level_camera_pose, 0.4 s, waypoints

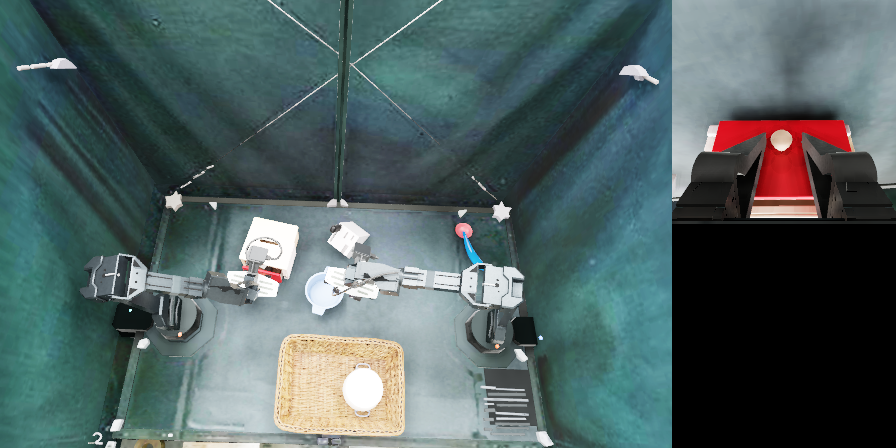R 57 1226 360, -16 99 5, -95 -17 28, 30. L -201 1275 417, 11 86 50, -97 -1 23, 30. Camera 1317, 2 90 43, 100 -2 0
R514806340484599505405483528030 L450819354511586550403499523030

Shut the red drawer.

R514806340485599505405484527030 L451818358512585552403499524030
